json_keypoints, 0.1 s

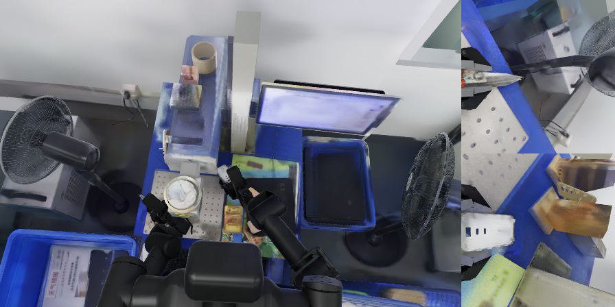R 464 23 17, 62 44 -65, 57 -82 0, 52. L 316 319 20, 40 63 -67, 85 -53 0, 21. Camera 50 -12 1362, 36 2 -93, 9 -100 1
{"right": {"points": [389.8, -28.9, 95.9, 443.4, 52.8, 17.6, 484.6, -6.1, 17.3]}, "left": {"points": [268.8, 243.1, 100.8, 333.6, 307.6, 20.4, 299.2, 329.4, 20.5]}}

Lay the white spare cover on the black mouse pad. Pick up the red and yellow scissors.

{"right": {"points": [389.6, -29.8, 97.0, 454.9, 35.2, 18.5, 472.8, 9.6, 18.4]}, "left": {"points": [268.7, 243.3, 100.8, 325.0, 313.1, 20.4, 307.8, 324.0, 20.4]}}
